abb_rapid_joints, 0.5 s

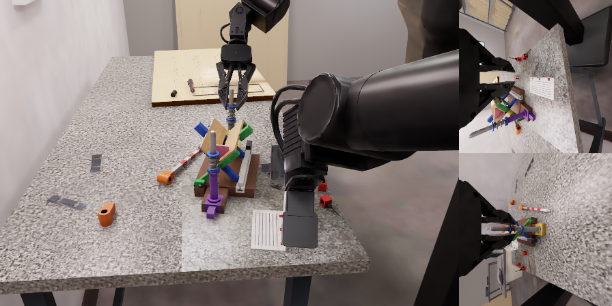R joints -112 -55 144 -102 122 7 -34, 402 -143 140, -3 70 -71, -100 -4 1, 25. L joints -26 88 -64 -135 -146 -14 26, 240 144 102, 6 -71 -71, 100 9 0, 25. Camera 242 755 499, 16 -86 -48, -98 -18 0
T_ROB_R: MoveAbsJ [-111.6,-55.3,144.4,-102.3,122.4,7.3,-34.4], vmax, fine, tool0;
T_ROB_R: g_MoveTo 24.7;
T_ROB_L: MoveAbsJ [-25.6,87.9,-63.6,-135.3,-146.3,-14.3,26.4], vmax, fine, tool0;
T_ROB_L: g_MoveTo 25.1;

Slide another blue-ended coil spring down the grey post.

T_ROB_R: MoveAbsJ [-111.4,-55.7,144.2,-102.6,123.1,7.3,-34.0], vmax, fine, tool0;
T_ROB_R: g_MoveTo 37.4;
T_ROB_L: g_MoveTo 25.8;
